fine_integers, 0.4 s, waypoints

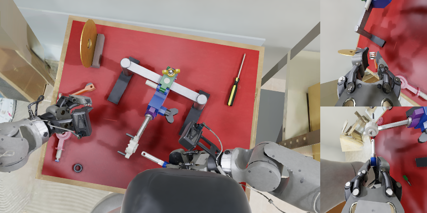R 216 4 166, -9 88 -47, 72 -28 -64, 18. L 349 252 120, 60 -58 -55, -77 -24 -59, 19. Camera 179 26 1255, 16 2 -99, 13 -99 0
21605,393,16555,-19013,-8651,-3999,1787,34891,25172,11992,-19764,19331,-14860,1853

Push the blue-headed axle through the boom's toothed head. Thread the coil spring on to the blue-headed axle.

22077,1264,17108,-18807,-8755,-4079,0,31029,22321,14460,-15648,21692,-15579,0
